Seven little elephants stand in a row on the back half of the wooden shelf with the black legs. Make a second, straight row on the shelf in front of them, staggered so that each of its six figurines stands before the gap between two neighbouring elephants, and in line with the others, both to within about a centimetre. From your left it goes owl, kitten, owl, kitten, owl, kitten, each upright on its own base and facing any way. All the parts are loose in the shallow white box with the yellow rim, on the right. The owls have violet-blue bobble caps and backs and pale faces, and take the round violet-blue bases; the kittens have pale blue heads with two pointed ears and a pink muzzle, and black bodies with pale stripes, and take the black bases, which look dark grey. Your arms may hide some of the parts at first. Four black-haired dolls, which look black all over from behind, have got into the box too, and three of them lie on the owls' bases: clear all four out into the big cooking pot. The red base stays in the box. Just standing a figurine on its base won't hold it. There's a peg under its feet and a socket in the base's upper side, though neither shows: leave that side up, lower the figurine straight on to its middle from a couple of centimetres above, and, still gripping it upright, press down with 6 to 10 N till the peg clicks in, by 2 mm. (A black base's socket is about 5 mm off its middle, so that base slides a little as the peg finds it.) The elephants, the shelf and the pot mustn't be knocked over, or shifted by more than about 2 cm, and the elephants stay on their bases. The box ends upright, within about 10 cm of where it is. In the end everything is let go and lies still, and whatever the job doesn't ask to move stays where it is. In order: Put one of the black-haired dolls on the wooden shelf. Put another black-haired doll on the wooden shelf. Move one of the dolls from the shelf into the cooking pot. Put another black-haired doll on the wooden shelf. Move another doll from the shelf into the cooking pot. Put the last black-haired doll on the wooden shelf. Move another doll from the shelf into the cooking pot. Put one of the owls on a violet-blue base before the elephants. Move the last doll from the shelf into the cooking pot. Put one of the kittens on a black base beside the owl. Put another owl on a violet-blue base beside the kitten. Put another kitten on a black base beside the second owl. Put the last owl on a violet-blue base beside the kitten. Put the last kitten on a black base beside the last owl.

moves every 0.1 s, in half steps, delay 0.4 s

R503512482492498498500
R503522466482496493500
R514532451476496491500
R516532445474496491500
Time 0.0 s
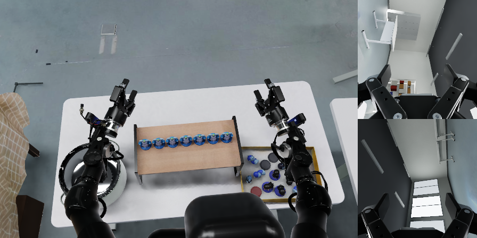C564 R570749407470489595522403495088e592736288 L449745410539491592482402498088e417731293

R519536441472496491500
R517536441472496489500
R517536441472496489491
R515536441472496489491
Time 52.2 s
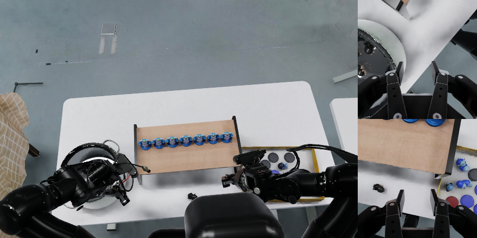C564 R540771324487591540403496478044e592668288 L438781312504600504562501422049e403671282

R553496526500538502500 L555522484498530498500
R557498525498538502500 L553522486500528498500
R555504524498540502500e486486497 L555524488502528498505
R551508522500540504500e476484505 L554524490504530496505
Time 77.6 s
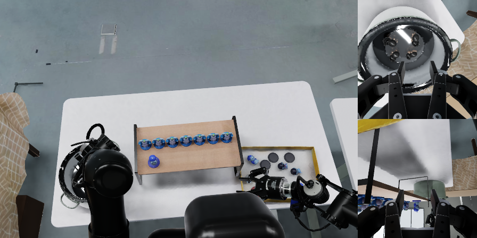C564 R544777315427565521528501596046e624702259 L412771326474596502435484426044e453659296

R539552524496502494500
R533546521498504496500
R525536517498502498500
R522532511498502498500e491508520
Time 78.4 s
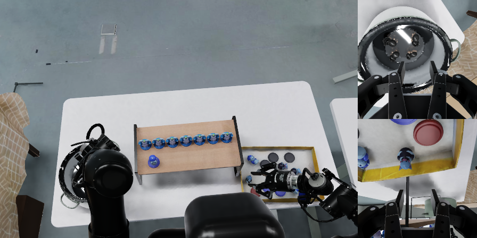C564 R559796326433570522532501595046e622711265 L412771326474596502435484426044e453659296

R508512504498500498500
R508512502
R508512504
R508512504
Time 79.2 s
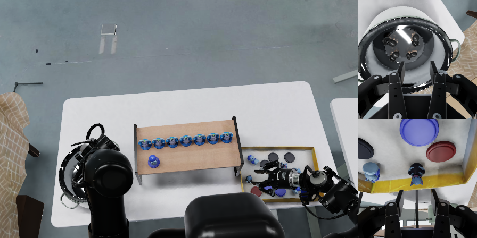C564 R564802329434572523533501594046e620713270 L412771326474596502435484426044e453659296

hold
hold
R492516506
R486534507
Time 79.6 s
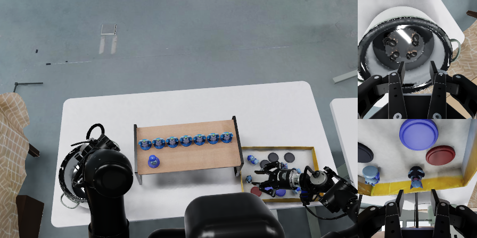C564 R565803329434572522533501594046e619713271 L412771326474596502435484426044e453659296

R482544501
R482546499
R486536499
R488526497
R494514496500500498466
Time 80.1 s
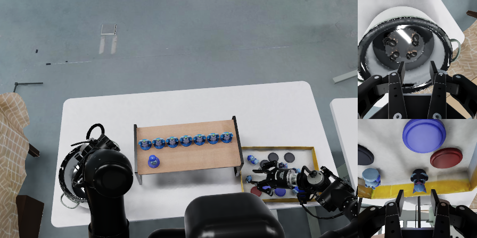C564 R563807331434572523533500594046e617716273 L412771326474596502435484426044e453659296

R498508496500500498466e498494508
R500504494498500500478e498494506
R502502498498500500482
R502502496498500500482
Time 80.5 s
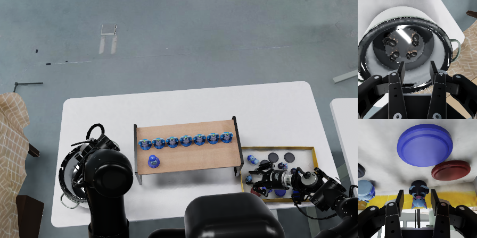C564 R561813331434572523533500594040e615720275 L412771326474596502435484426044e453659296

R502502496500500498482
R514470493
R527436487
R524448499
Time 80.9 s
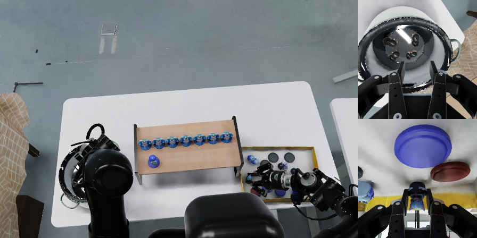C564 R561813331434572523534500594032e615719276 L412771326474596502435484426044e453659296

R512478507
R500494502
R498496502
R498496502
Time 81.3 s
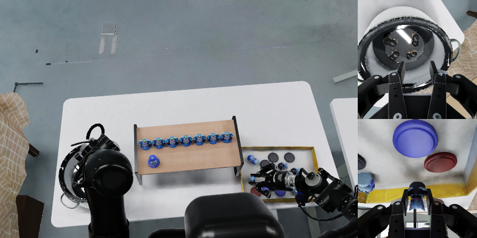C564 R563807329435573522533501594032e617715274 L412771326474596502435484426044e453659296

R498496502
hold
hold
hold
R508500510500512500490
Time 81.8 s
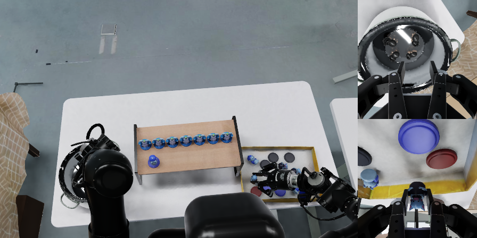C564 R564805329435573523534500594032e618713273 L412771326474596502435484426044e453659296

R515502519500524500490
R523504517500532500490
R525506517500536500490
R527506517498538500490
R525506519498538500490
R529506525500538500490
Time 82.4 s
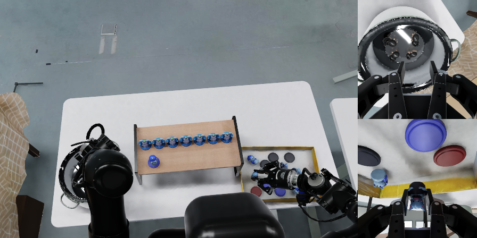C564 R566805333438572531545499589032e619713271 L412771326474596502435484426044e453659296

R531508525500534500490
R521508513498522500490
R516506511498514502490
R513504515500512502490
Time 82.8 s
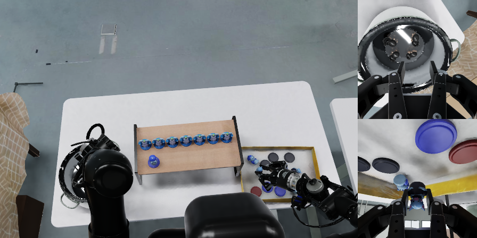C564 R571805338448572546565499576032e620713268 L412771326474596502435484426044e453659296

R517506515500510500490
R512506511500508500490
R512504509500508498490
R510504506498506500490
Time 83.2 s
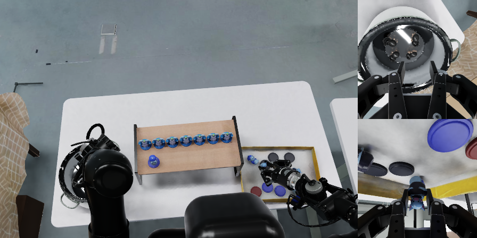C564 R576805343458572556579499561032e621714267 L412771326474596502435484426044e453659296

R508504506498506500490
R510504510500506500490
R504502508
hold
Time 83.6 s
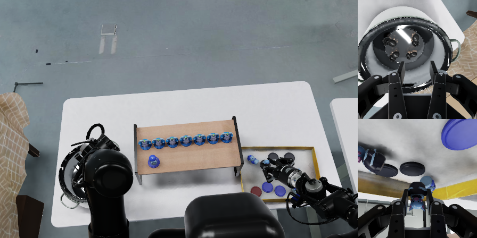C564 R579806346462572558583499556032e620714268 L412771326474596502435484426044e453659296

hold
hold
hold
R500508500498502500490
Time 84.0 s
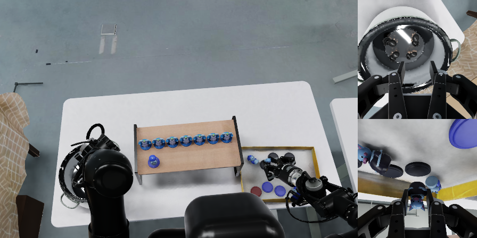C564 R581806347464572560585499553032e620715268 L412771326474596502435484426044e453659296

R500514500
R498514498
R498514498
R500516498
R502512496
R500510496
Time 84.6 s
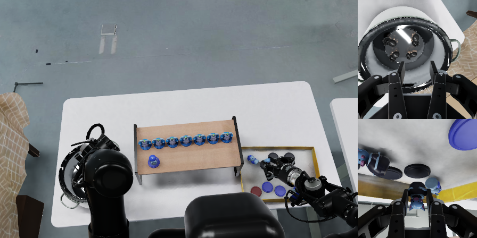C564 R580807348464572559585499553032e619716269 L412771326474596502435484426044e453659296

R500510496
R498510496
R500510496
R500508496
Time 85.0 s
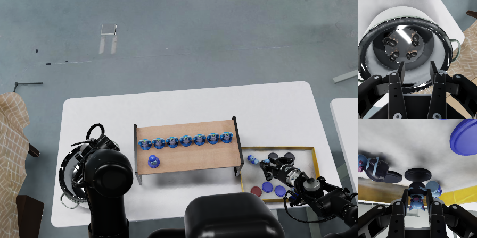C564 R580809348464572560585499552032e619717269 L412771326474596502435484426044e453659296

R500508496
R500508496
R500508496
R500508494
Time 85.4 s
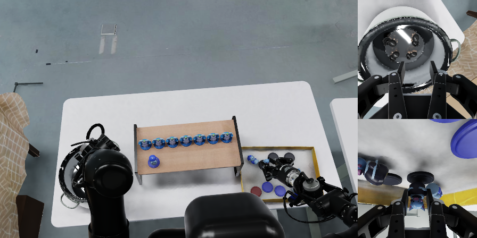C564 R580810348464572560585499552032e619718270 L412771326474596502435484426044e453659296

R500508494
R500510494
R500510494
R500510494
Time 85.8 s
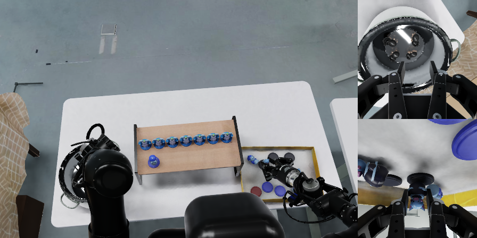C564 R580811348464572560585499552032e618719270 L412771326474596502435484426044e453659296

R500510494
R500500500500500500490
hold
hold
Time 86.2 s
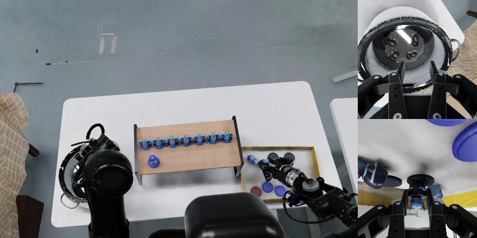C564 R580811348464571560585499552032e618719270 L412771326474596502435484426044e453659296

hold
R500456498
R500412500
R506428510
R510472508
R504498500
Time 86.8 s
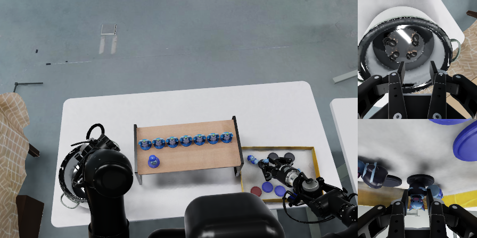C564 R580810348464572559585500553032e618718270 L412771326474596502435484426044e453659296

hold
hold
hold
hold
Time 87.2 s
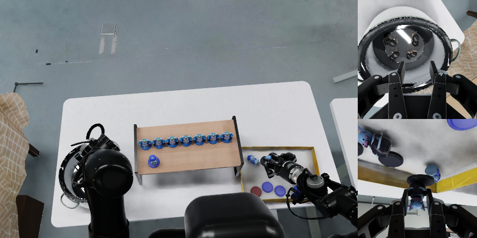C564 R580800348464571560585499552032e621711267 L412771326474596502435484426044e453659296

R484470499500498500490
R468442499500496500490
R458414504502494500490
R456404504504492500490
R452398504504492500490
R452400502502494500490
R448396504504492500490
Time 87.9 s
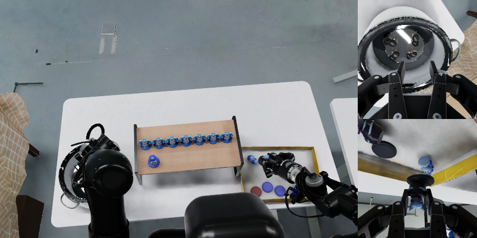C564 R576793347463572558584500554032e622708266 L412771326474596502435484426044e453659296

R448396504504492500490
R448406504504492500490
R444416504504492500490
R438438501502492500490
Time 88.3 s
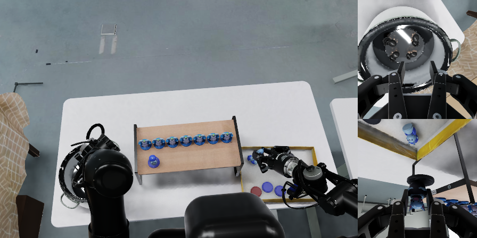C564 R566774347460572556581500558032e623700264 L412771326474596502435484426044e453659296

R432456499502490500490
R426478497502490500490
R422490499502490500490
R418496494500488500490e470494555
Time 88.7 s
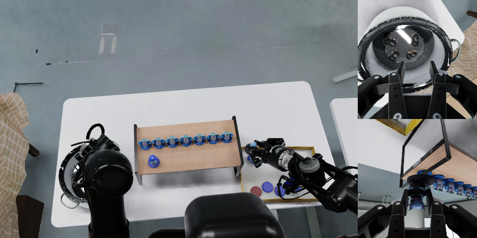C564 R555757347457572555579500562032e622695266 L412771326474596502435484426044e453659296

R418496494500490500490e466488555
R420492499502490500490
R418494496502488502490
R422498495502490502490
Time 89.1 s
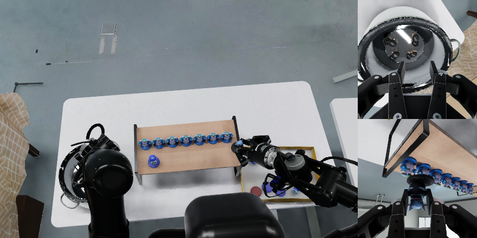C564 R543753347455572553576499565032e619696272 L412771326474596502435484426044e453659296

R422498495500492500490e452482550
R420498495500490500490e446474550
R420492499504490500490
R424500497502490500490
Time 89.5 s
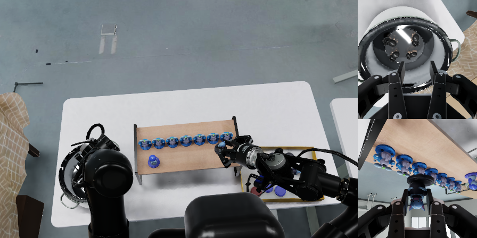C564 R527753346451572550571499570032e611695284 L412771326474596502435484426044e453659296

R426510493500490500490
R428518495500492500490e438490535
R430526493500492500490e436490533
R432530495502490500490
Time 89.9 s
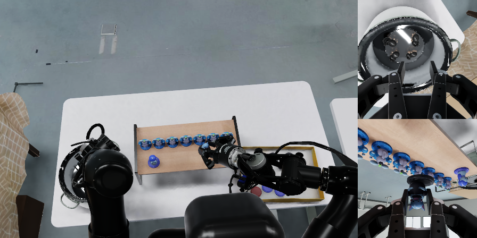C564 R512753345449571548567499574032e601693293 L412771326474596502435484426044e453659296

R434538495500490500490
R436546491498490500490
R438544489498492502490
R462530490e461506512
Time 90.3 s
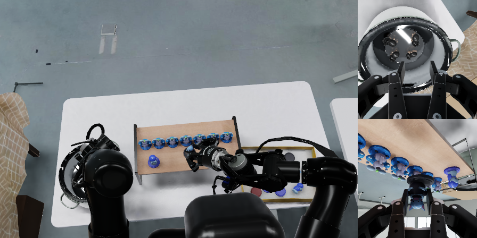C564 R500757344447572545564499577032e591692299 L412771326474596502435484426044e453659296

R468526493498494500490e466500509
R464520500502492500490
R468516497
R476518493498496500490
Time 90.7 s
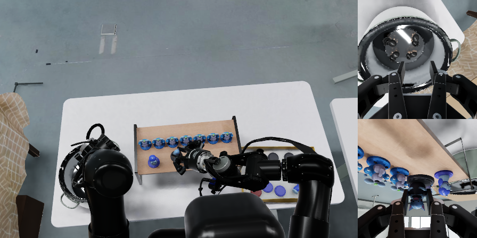C564 R488764344444571543559498580032e581697304 L412771326474596502435484426044e453659296

R478518497498494500490
R484516497
R490516498
R492516498500496500490
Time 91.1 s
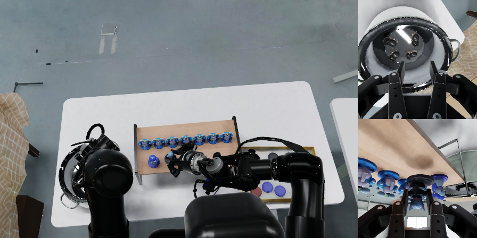C564 R482769343442571540556499583032e574699306 L412771326474596502435484426044e453659296

R492514498
R496514498
R496516498
R498516498
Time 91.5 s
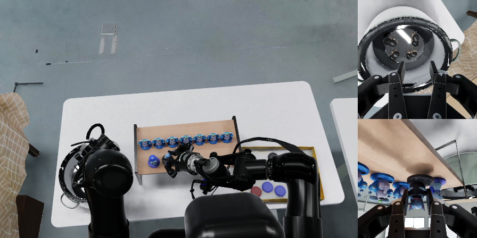C564 R479772343442571538554499584032e572700306 L412771326474596502435484426044e453659296

R496510498
R498504498
R498502498
hold
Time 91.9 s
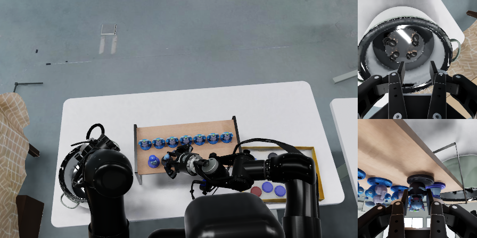C564 R479774343441571538553499585032e571702306 L412771326474596502435484426044e453659296

hold
R498502498500500500514
R498502498500500500513
R500502500500500500510
hold
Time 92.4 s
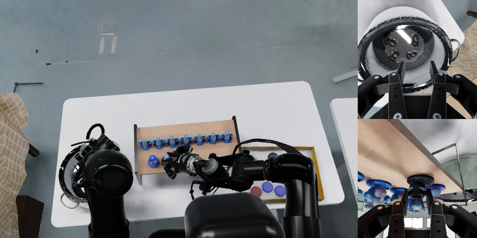C564 R478775343441571538553499585032e571702306 L412771326474596502435484426044e453659296

hold
hold
hold
R508476496
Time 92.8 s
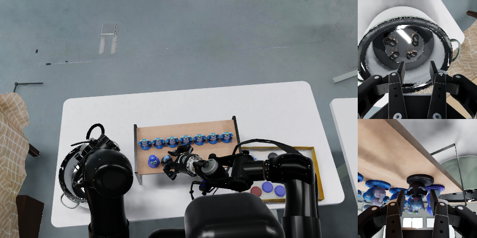C564 R478775343441571538553499585043e571702306 L412771326474596502435484426044e453659296

R518452491
R530442495500500498500
R542450500498500496500
R554464506496502494500
R562476511496502494500
R566486513496502494500
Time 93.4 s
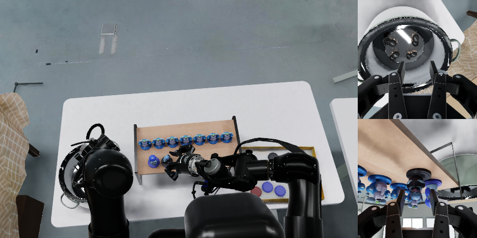C564 R481770341441572537553500585044e574699306 L412771326474596502435484426044e453659296

R569494513494504492500
R571496513494504490500
R569494513494502490500
R569494513494502492500e525462479
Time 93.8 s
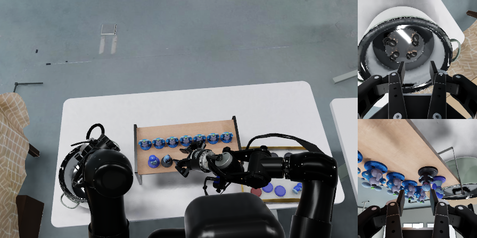C564 R490765341444575535553500585044e581693303 L412771326474596502435484426044e453659296

R569494517494504492500e521460477
R567488519496504492500
R569492517496504492500
R571496515494504490500
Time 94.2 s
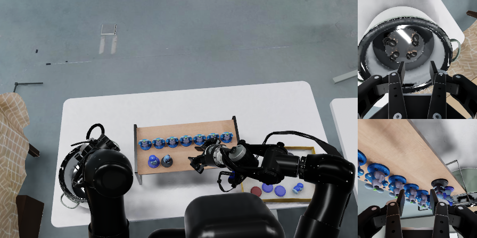C564 R505765343451581531554501584044e589688299 L412771326474596502435484426044e453659296

R569494515494504490500e507464480
R567492515494502492500e503460480
R565486517496502492500
R567490517496504492500
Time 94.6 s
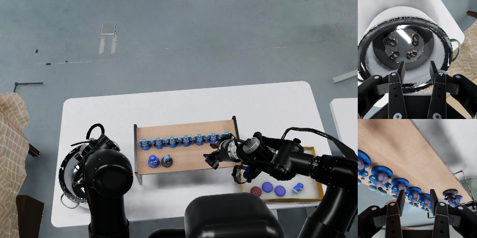C564 R519765345457586528556502583044e594683295 L412771326474596502435484426044e453659296

R567494513494504492500
R569496513494502492500e495472488
R567496513494502492500e488468489
R561490517496502490500
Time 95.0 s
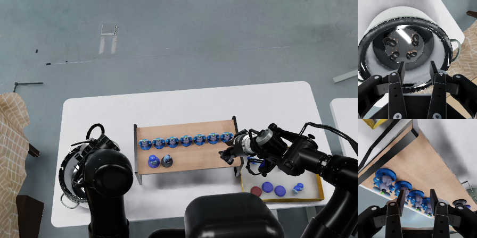C564 R533765347463590523557502582044e596677292 L412771326474596502435484426044e453659296

R559494515496502490500
R556510510494502490505
R548520510494504492505e477492511
R534540503492502492500e467500521
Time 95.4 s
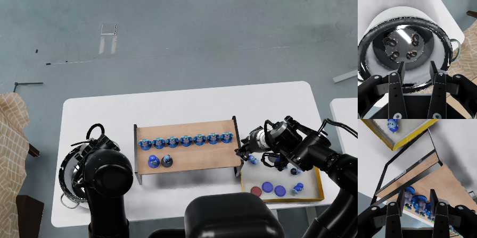C564 R548765349469593519558503581044e596674290 L412771326474596502435484426044e453659296

R520544507494500490500
R512558503492500492500
R514568499492502492500
R514572497492502490500
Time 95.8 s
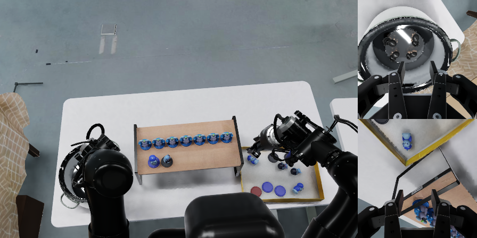C564 R559769351476596515560502580048e594674291 L412771326474596502435484426044e453659296

R514570497492502490500e463536532
R512568499492500492500e461538530
R508560500492498492500
R506550498494500494500
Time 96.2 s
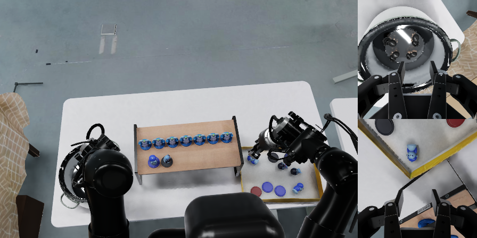C564 R563780352482598512561502579048e589679296 L412771326474596502435484426044e453659296

R506542496496502496500
R506534498496502496500
R504528498
R502524498
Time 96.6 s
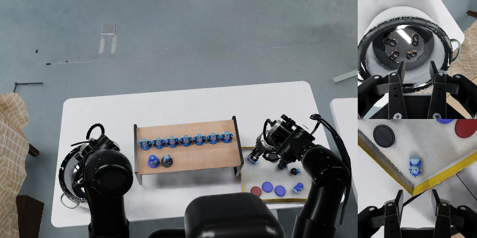C564 R566793352488599507562502578048e583686301 L412771326474596502435484426044e453659296

R504518498498500498500
R504516498e480510507
R502516498e480508507
R498512502498498498500
